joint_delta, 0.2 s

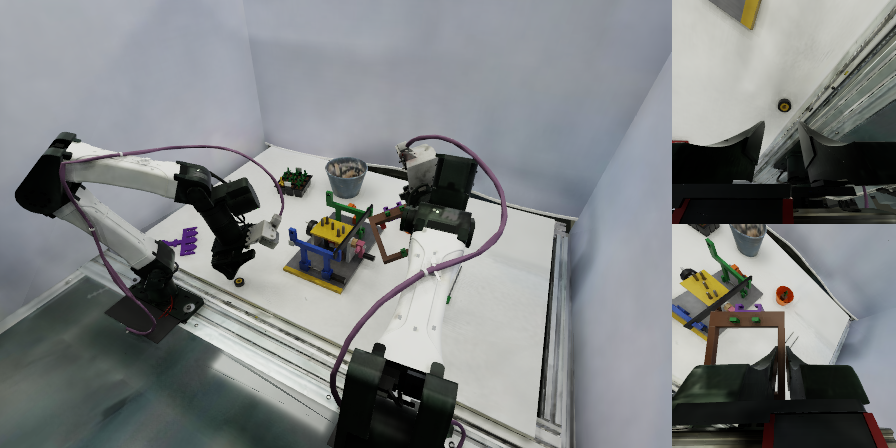R joints 6 49 53 -31 -18 -31, 283 -239 255, 81 39 -44, 55 -76 34, 11. L joints -47 64 39 -51 2 13, 126 174 62, 15 -21 -97, -86 -51 -2, 55. Camera -290 -340 692, 68 37 -63, 47 -88 -1

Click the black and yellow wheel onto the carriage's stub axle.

R502493506502499494489 L496496501494507498501
